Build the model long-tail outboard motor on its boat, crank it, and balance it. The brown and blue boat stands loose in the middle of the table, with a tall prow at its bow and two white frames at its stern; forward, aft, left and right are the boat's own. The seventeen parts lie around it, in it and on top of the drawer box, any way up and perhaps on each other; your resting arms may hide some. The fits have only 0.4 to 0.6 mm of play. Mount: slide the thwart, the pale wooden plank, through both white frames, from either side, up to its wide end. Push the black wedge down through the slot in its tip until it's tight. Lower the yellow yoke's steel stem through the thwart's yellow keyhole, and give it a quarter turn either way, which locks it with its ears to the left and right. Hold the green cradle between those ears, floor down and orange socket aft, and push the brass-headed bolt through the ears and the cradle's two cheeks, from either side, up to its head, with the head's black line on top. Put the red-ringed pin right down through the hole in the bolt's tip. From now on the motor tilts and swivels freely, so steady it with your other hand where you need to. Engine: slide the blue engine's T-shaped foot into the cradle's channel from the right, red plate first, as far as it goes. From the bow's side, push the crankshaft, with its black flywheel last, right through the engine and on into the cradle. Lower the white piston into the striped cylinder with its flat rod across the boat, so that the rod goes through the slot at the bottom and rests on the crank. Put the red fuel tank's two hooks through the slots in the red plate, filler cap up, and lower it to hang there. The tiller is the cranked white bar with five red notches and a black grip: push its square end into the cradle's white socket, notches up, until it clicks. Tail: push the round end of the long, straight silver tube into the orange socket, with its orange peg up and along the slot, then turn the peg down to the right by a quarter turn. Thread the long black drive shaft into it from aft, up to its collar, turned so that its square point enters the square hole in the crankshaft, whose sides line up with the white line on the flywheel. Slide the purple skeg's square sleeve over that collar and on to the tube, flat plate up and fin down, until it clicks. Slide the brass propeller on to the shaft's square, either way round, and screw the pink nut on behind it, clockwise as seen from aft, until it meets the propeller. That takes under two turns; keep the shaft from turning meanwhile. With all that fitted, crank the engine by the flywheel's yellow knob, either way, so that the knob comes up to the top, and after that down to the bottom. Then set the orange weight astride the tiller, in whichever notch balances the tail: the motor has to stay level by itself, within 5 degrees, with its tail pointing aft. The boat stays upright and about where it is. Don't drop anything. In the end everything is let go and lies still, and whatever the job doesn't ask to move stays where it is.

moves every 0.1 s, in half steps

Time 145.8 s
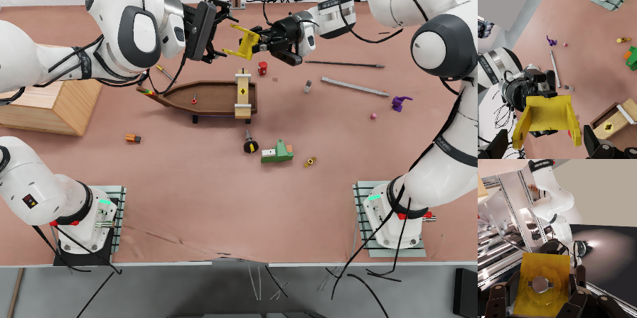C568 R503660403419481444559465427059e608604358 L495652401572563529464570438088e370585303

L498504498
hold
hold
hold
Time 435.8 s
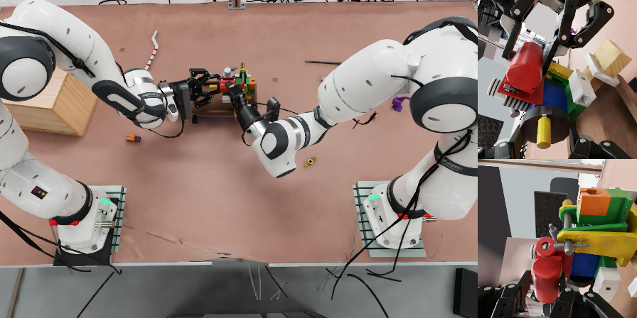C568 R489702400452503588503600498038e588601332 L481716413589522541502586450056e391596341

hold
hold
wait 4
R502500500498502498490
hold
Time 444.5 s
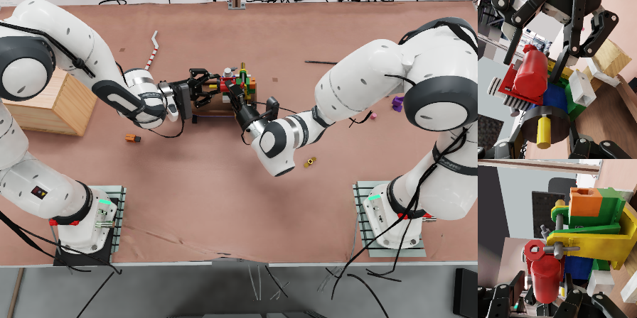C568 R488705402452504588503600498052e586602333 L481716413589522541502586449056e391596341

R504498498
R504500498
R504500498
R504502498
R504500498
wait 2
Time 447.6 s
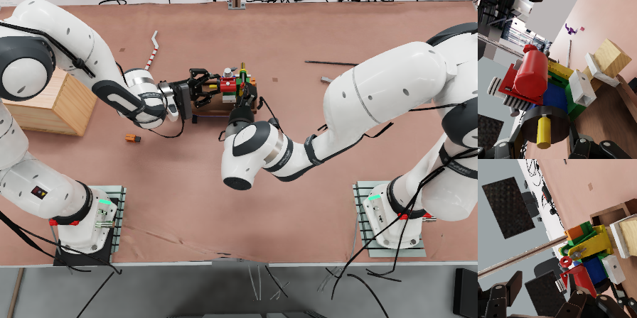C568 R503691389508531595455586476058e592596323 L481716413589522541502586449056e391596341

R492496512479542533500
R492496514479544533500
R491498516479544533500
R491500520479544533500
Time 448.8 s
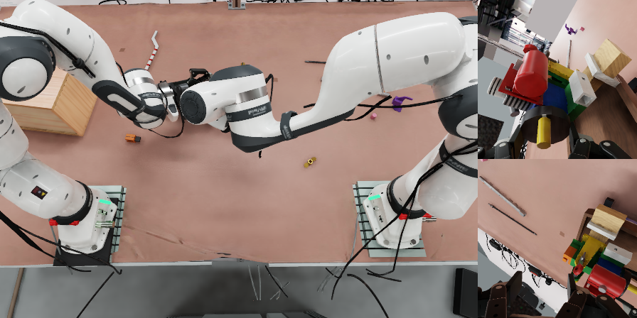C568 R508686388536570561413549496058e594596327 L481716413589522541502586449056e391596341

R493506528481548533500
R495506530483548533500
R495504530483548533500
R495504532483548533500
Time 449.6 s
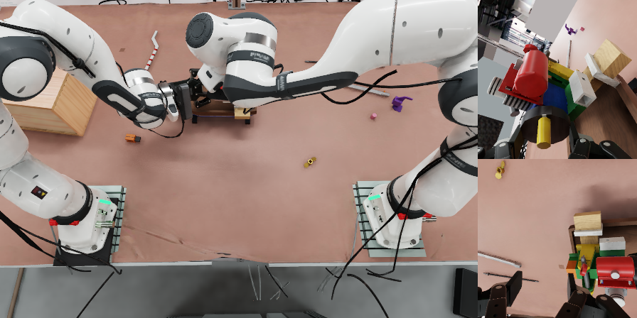C568 R510686390532590528407524529058e597595332 L482716413589522541502586449056e391596341

R503502540487548536500
R505504540487548534500
R509506540489548534500
R513510540489550532500
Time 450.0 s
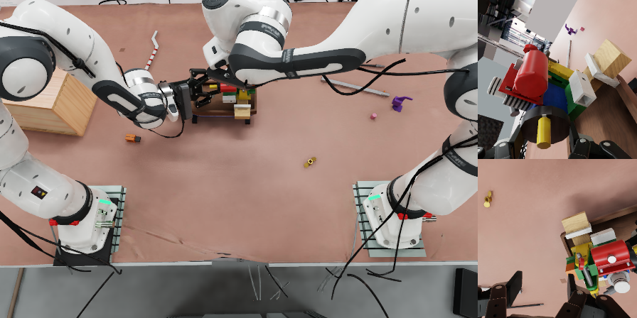C568 R510686392523596515412515544058e601594333 L482716413589522541502586449056e391596341

R515512541491550532500
R517514541491550532500
R517514541491550532500
R519516541491552532500
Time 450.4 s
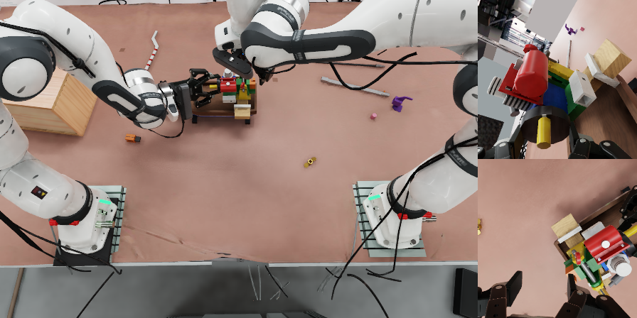C568 R511687395510599503422506562058e605593333 L482716413589522541502586449056e391596341

R521516543491552532500
R520518545491552530500
R522518545491552530500
R522522545491552530500
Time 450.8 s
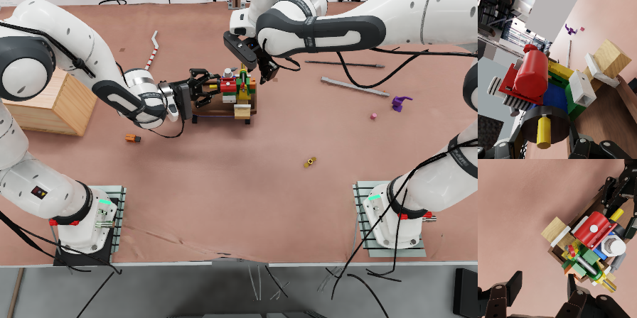C568 R513689398494600495437500578058e609591332 L482716413589522541502586449056e391596341

R522522545493554530500
R522526545493554528500
R524526545493554528500
R524528545493554526500
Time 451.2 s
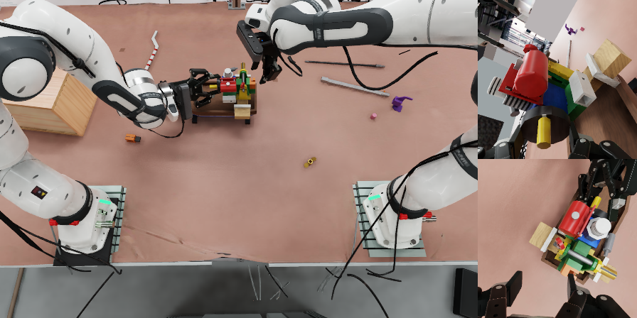C568 R514693402475597492460497592058e613589330 L482716413589522541502586449056e391596341

R524528547493554526500
R524530549493554526500
R524532547495554526500
R523524541497540518500
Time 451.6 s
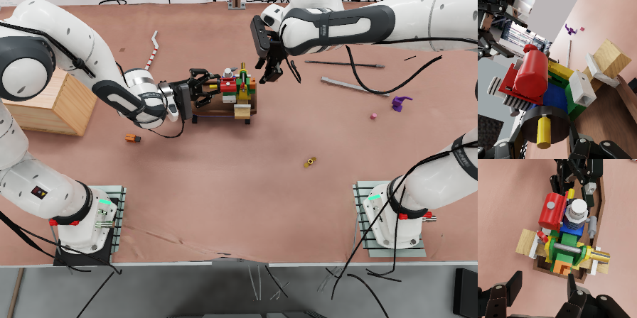C568 R516698406461592495484498599058e615589329 L482716413589522541502586449056e391596341

R517522533500528510500
R509518526500520506500
R503516526500516506500
R499518526500514506500
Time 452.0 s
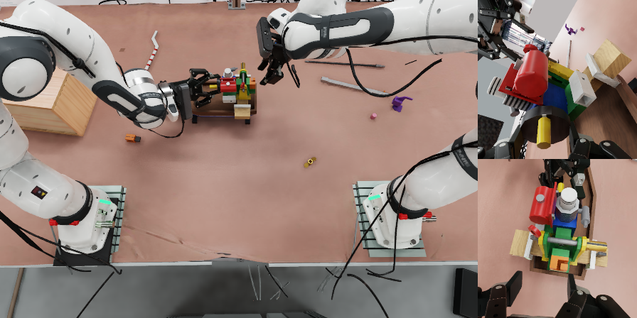C568 R517701407457590498492499600058e615589329 L482716413589522541502586449056e391596341

R497520528500514504500
R495522528502512504500
R493526528502512504500
R491526528500510504500
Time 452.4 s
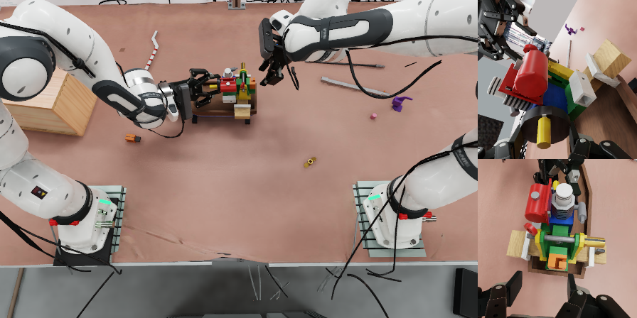C568 R517703408456590499497499600058e615589329 L482716413589522541502586449056e391596341

R489522526500508504500
R489518526500506502500
R489514526
R489512526
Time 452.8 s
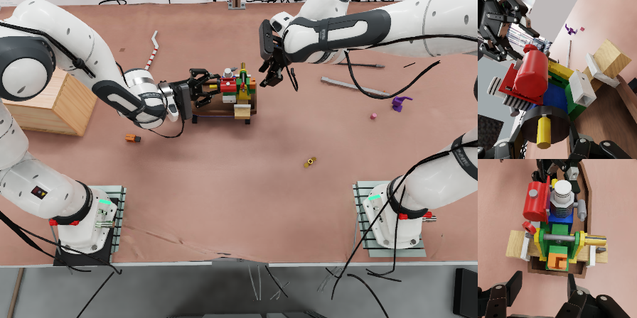C568 R517704407455589499498500600058e614589330 L482716413589522541502586449056e391596341

R489510526
R489510526
R489510524
R489506520
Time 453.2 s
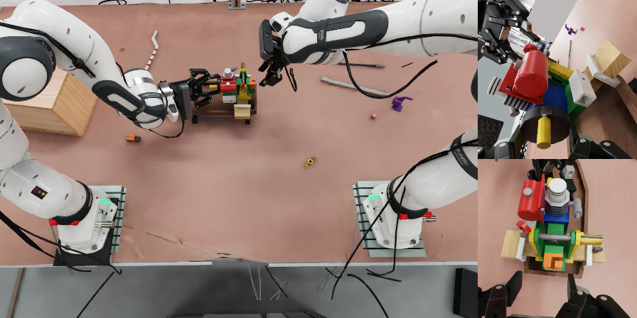C568 R517705409455589501499499600058e614590331 L482716413589522541502586449056e391596341

R492502514
R496498510
R500496504
R504496502
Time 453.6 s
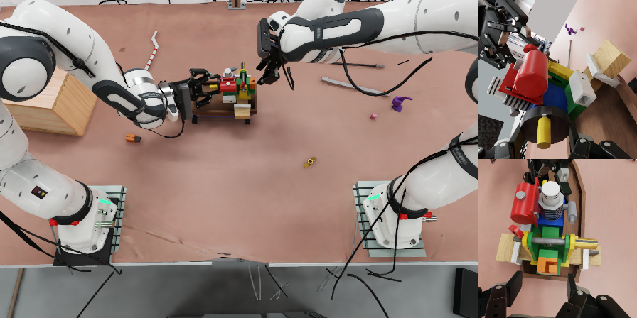C568 R515705411454589501499499600058e613590333 L482716413589522541502586449056e391596341

R506496498
R506498498
R506498496
R506498496
R504498496
R504498494
R504498494
R504498494
R500510494
R494522494
R490530494
R484538495
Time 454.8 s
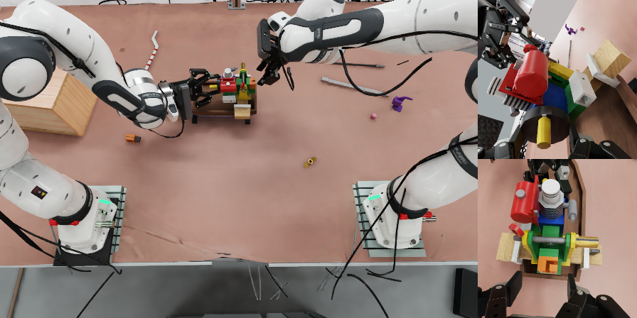C568 R516706410455589500500500600058e613590333 L482716413589522541502586449056e391596341

R480542499
R478544503
R478538505
R478532507
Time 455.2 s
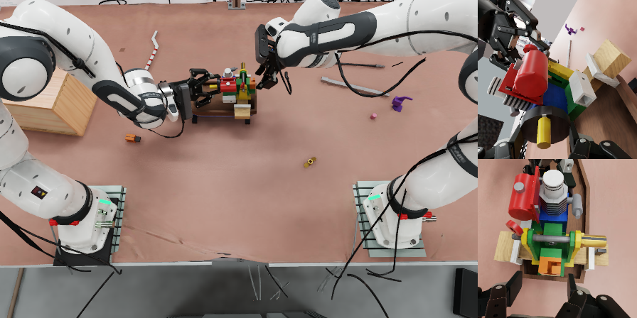C568 R515710410455589499500500600058e611591335 L482716413589522541502586449056e391596341

R476528507
R476526507
R476522507
R474522509
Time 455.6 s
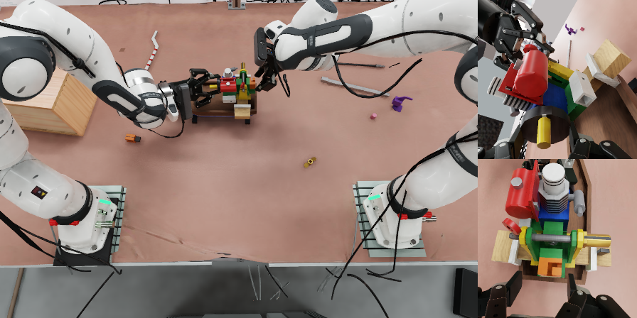C568 R514713409456590500500500600058e610592337 L482716413589522541502586449056e391596341

R474522509
R476518509
R478516509
R478514509
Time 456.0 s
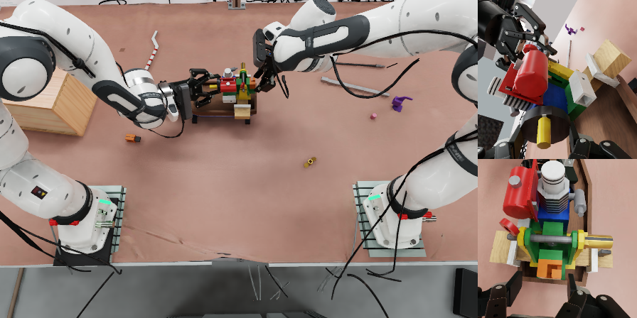C568 R513714409456590499500500600058e610593338 L482716413589522541502586449056e391596341

R480512509
R480510509
R482510507
R488508506
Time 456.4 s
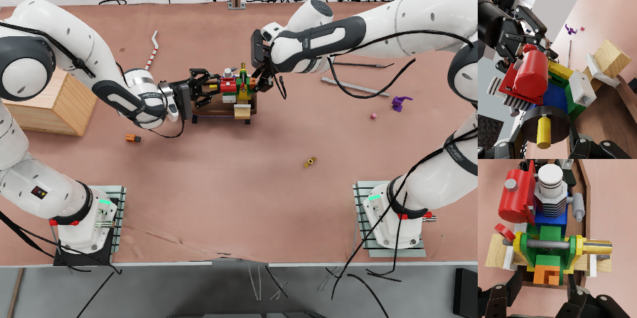C568 R511715410455589500500499600058e608594339 L482716413589522541502586449056e391596341

R494504504
hold
R502498502
R504496500
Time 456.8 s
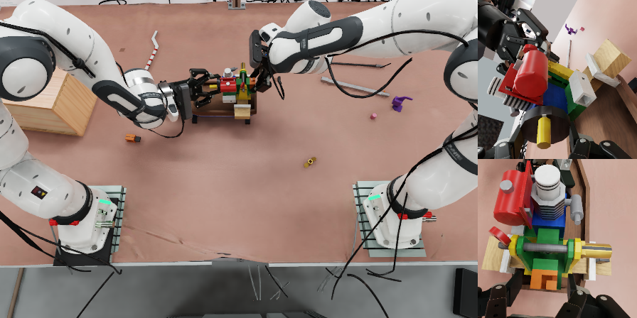C568 R510716411455589501500499600058e608594340 L481716413589522541502586449056e391596341

R504496500
R506498498
R504498498
R504498498
R504498496
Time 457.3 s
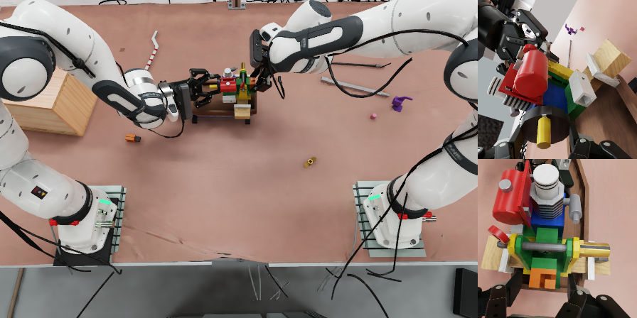C568 R510716411455589501500499600058e608594340 L481716413589522541502586449056e391596341

R502498496
R502498496
R502498496500500500460
R504498496500500500460
R504498496500500500460
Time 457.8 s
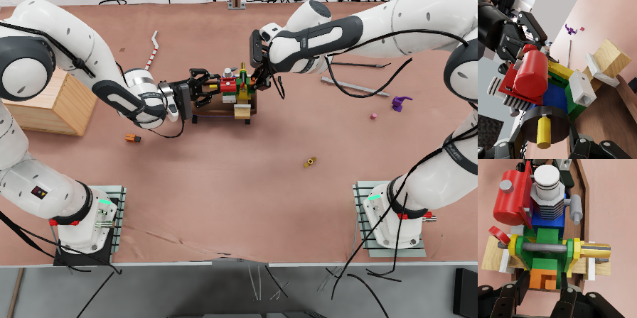C568 R510716411454589501500499600041e608594340 L481716413589522541502586449056e391596341

R504498498500500500460
R504498498500500500471
R504498498500500500471
R504498498500500500471
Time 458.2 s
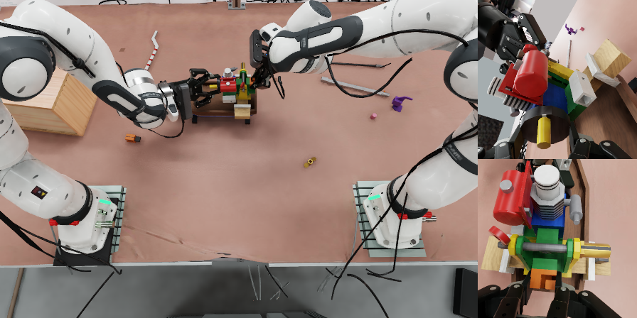C568 R510716411454589501500499600030e608594340 L482716413589522541502586449056e391596341

R504498498
R504498498
R504498498
R504498498
R504498498
R504498498
R504498498
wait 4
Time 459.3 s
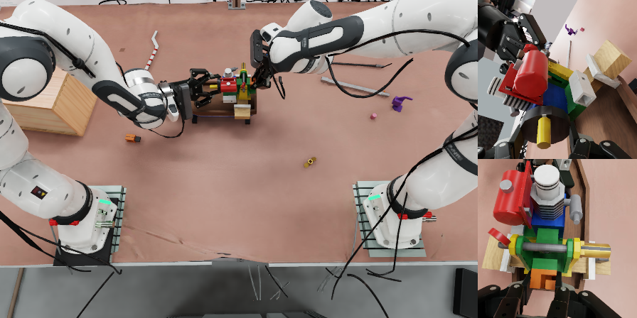C568 R511716411454589501500499600029e608594339 L482716413589522541502586450056e391596341

hold
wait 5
L498502502500500500514
L498502502500500500514
L498502502500500500514
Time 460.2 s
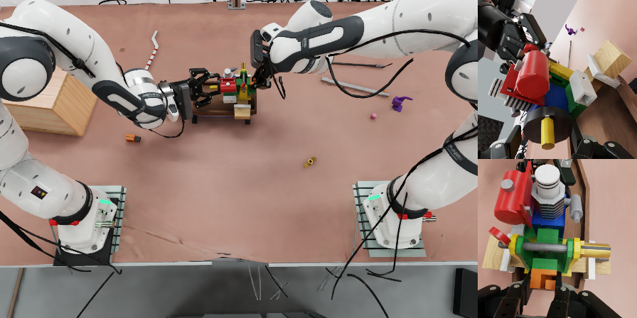C568 R511716411454589501500499600030e608594339 L482716413589522541502586450066e391596341

L498502502500500500508
hold
L502502496
L502502496
L502502496
L502502496
L502502496
L502502498
L496500494
L488500492
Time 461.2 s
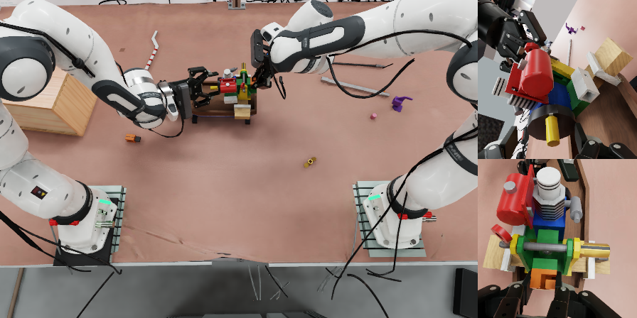C568 R511715411454589501500499600030e608594339 L481716413589522541502586450070e391596341

L480496487
L473492485
L463484481
L455476474
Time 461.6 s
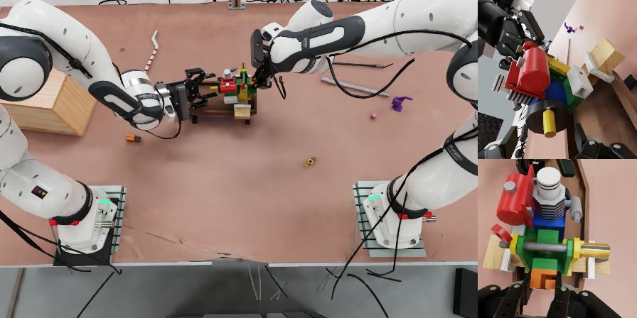C568 R511715411454589501500499600030e608594339 L478717412588522541502586449070e390595339

L445460470
L437444468
L445444472510512506472
L455450478517522517472
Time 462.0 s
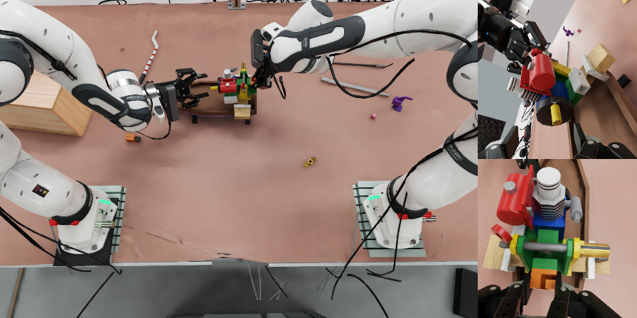C568 R511715411454589501500499600030e608594339 L471712408589523539498588452060e385591334

L464462487523528525474
L470472495525528531490
L480482499519520523500
L490488504513512514500
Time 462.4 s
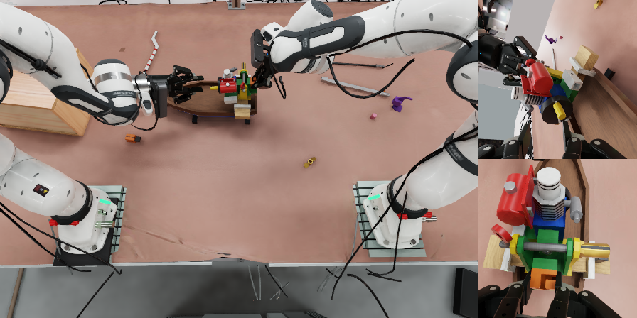C568 R511715411454589501500499600030e608594339 L467708407590530530482591462042e381589327

L496494506508506506500
L498500506504504504500
L498502506
L498502508
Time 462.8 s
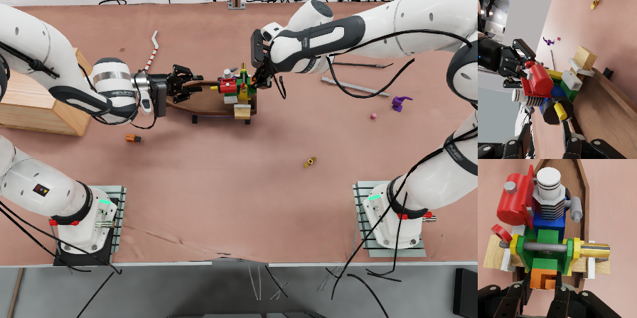C568 R511715411454589501500499600030e608594339 L467707406591531529480591464042e380588327

L498500508
L500500508
L502500506
L504500504
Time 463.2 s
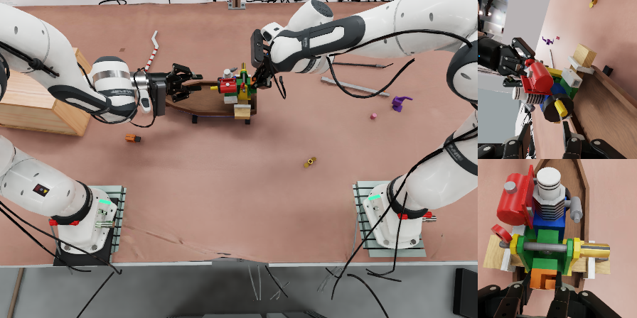C568 R511715411454589501500499600030e608594339 L466707407590531529480591465042e380588327

R498504500 L504502500
R498504500 L504502500
R498504500 L502504498
R498504500 L502504498
R498504500 L496502498508510510500
R498504500 L488498498517520521500
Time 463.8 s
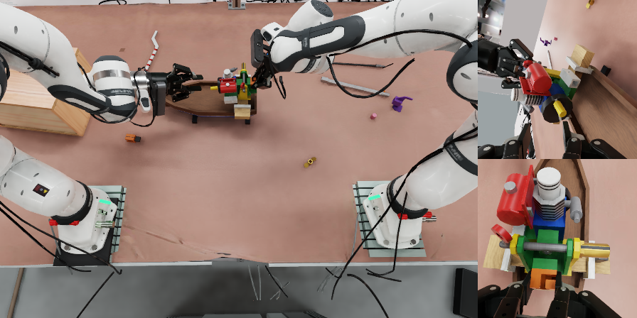C568 R511715411454589501500499600029e608594339 L466708407590534527476591467042e380588326

L480494503525526527500
L474488507529528527500
L470484505531530527500
L468486503531532525500
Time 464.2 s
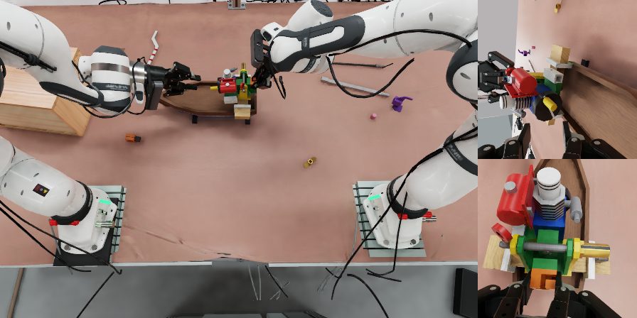C568 R511715411454589501500499600029e608594339 L463708407588545517457589485042e379588326

L466488505531532525500
L464490507531532525500
L462494509533532523500
L462496509533534523500
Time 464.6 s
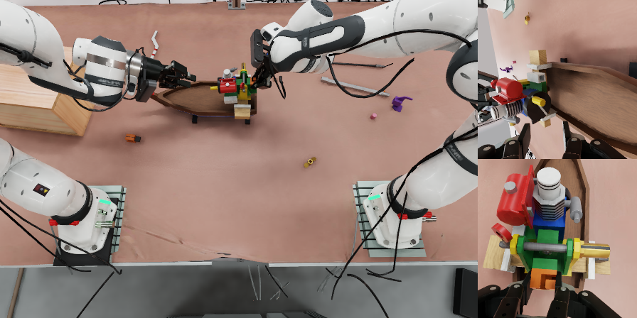C568 R511715411454589501500499600029e608594339 L458709409583555510444583508042e378587324

L460498509531534523500
L458500511531536523500
L458500513529536521500
L457502515529536521500
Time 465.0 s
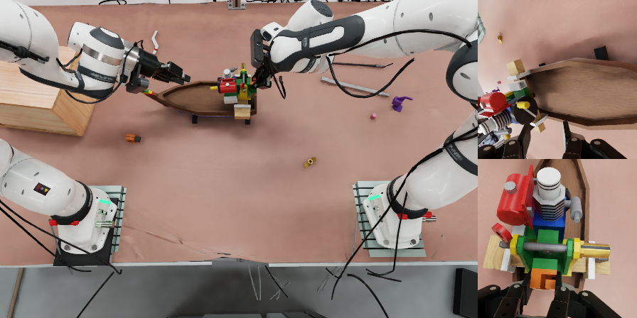C568 R511715411454589501500499600029e608594339 L452710411576565503438571532042e377587324

L457504517529536519500
L457506519529536519500
L457510519529538519500
L457514521529538521500
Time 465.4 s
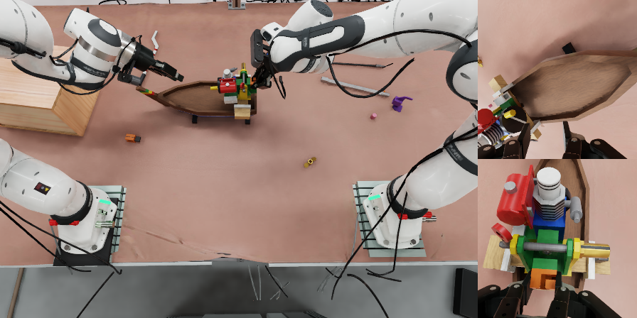C568 R511715411454589501500499600029e608594339 L445711413568573500439557555042e376587325

L457516523527540521500
L459520527527540519500
L459522529525540519500
L459528533525540519500
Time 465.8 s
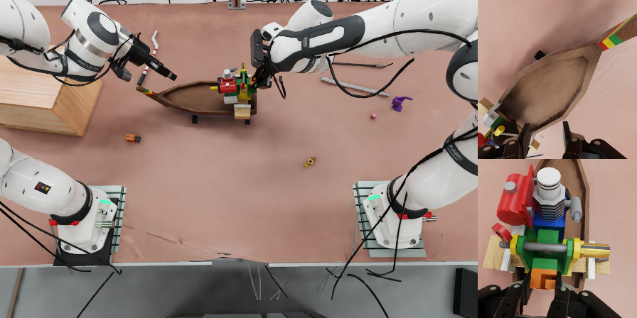C568 R511715411454589501500499600029e608594339 L439712417559581499447539575042e376587325

L459530535523542519500
L459532537523542519500
L459532539523542519500
L459532539523542519500
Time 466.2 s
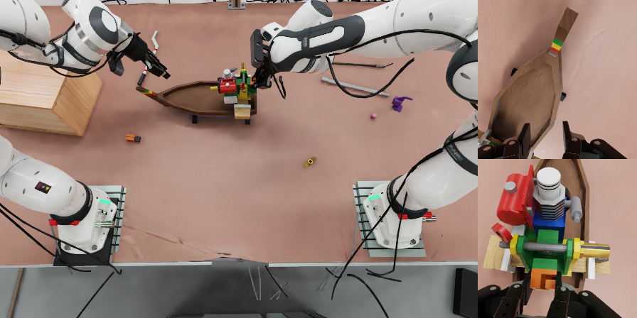C568 R511715411454589501500499600029e608594339 L432714422549587499462522590042e377588328

L461532539521544519500
L461532539521544519500
L461532541521544519500
L460534543521544519500
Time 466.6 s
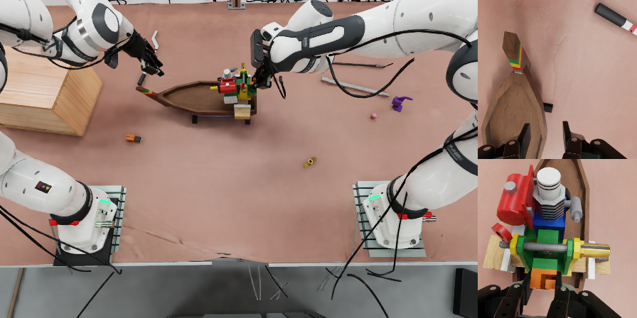C568 R511715411454589501500499600029e608594339 L426717428540592501482506598042e377589331

L460534543521544519500
L460534543519544519500
L462532543519544519500
L462532543519544519500
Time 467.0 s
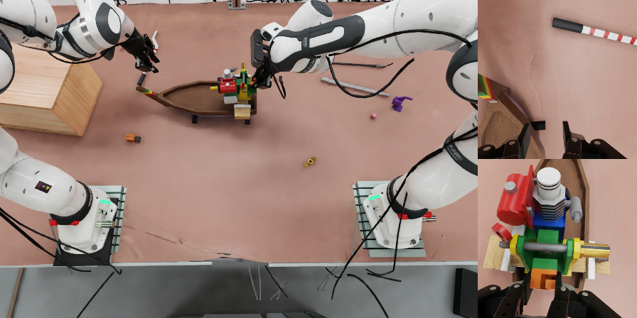C568 R511715411454589501500499600029e608594339 L421720434531595505505493600042e378591335

L464532545519546519500
L464532543517546521500
L466534545517546521500
L466534545517546519500
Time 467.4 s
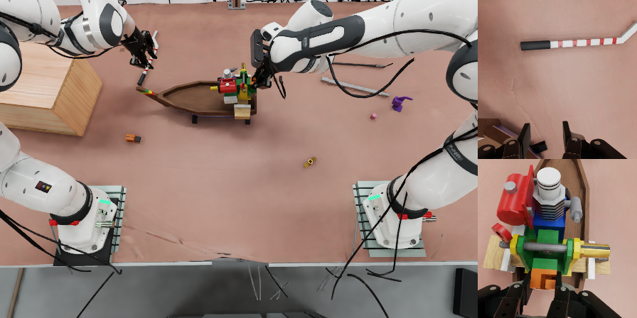C568 R511715411454589501500499600029e608594339 L416722440522597510530483594042e379592338

L468534545517546519500
L466534543515546519500
L468534543515546521500
L468534543515546521500
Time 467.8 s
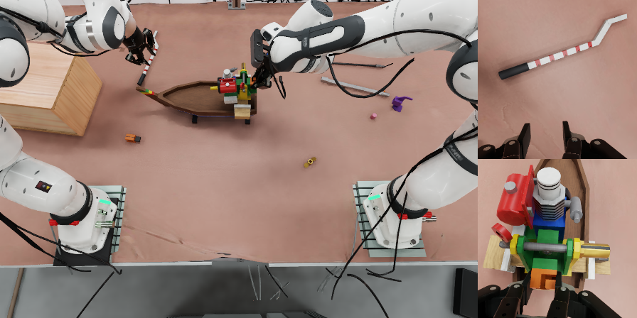C568 R511715411454589501500499600029e608594339 L412724446516597516550478584042e380594341

L470534543515546521500
L473534541515546519500
L473536539515546519500
L473536539515546521500
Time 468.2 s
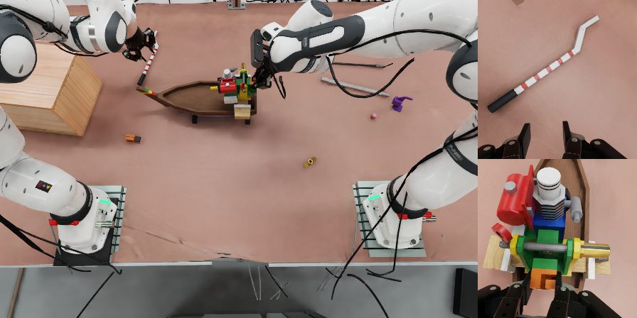C568 R511715411454589501500499600029e608594339 L409726452511597523571476566042e381596345

L475536537513546520500
L477536537513546520500
L477536537513546520500
L477536535513546520500
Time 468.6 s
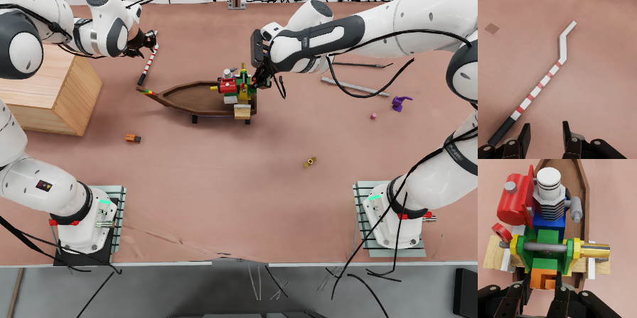C568 R511715411454589501500499600029e608594339 L407729458507595530587480544042e382598348

L477538533513546520500
L477538531513546520500
L477538529513546520500
L477540529513546522500
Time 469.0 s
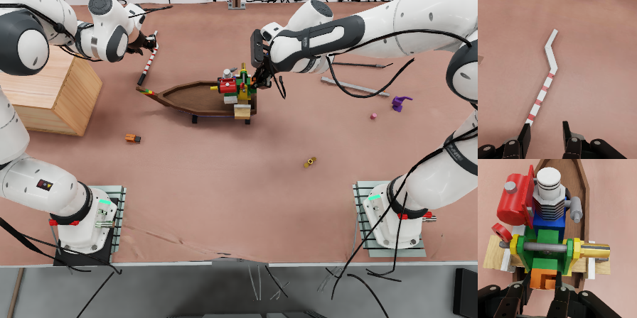C568 R511715411454589501500499600029e608594339 L405732462505593537597487519042e382600352

L479540525513546522500
L479542523513546522500
L481542523513546520500
L481544521511544520500
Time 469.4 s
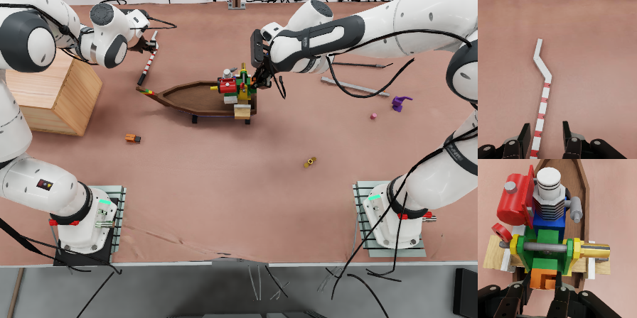C568 R511715411454589501500499600029e608594339 L404735467505589545600499491042e382604356

L481546521507534516500
L483546519504522512500
L487544520502512508500
L489540518502508504500
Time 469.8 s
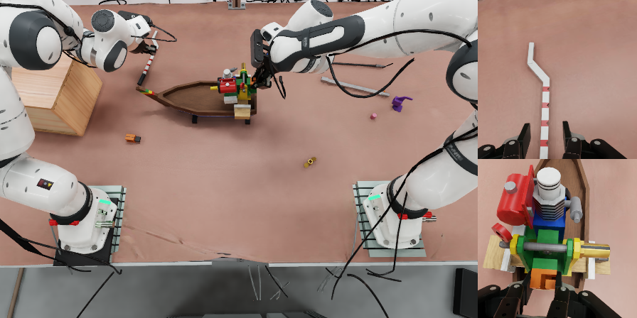C568 R511715411454589501500499600029e608594339 L403740469506588547598505478042e382607360

L489538516500506504500
L490536514
L488536514500504504500
L487534516
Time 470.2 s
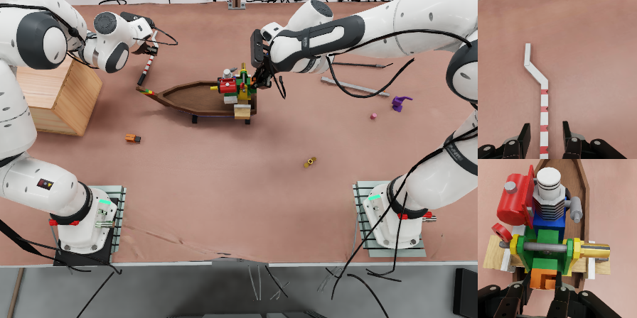C568 R511715411454589501500499600029e608594339 L403742471506588548597506476042e383609362

L486530512
L488526508
L488522504
L488518502
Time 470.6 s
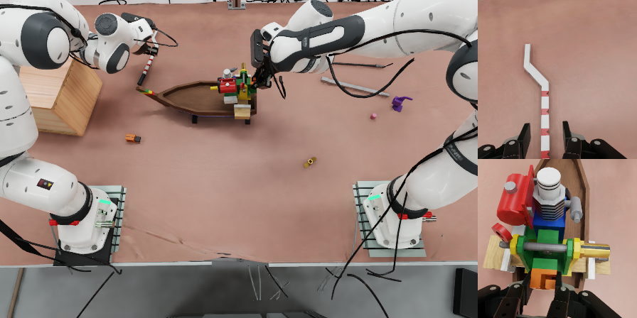C568 R511715411454589501500499600029e608594339 L403744472506587548597507475042e383611364

L488518500
L488518500
L490516500
L492512502
L496506502
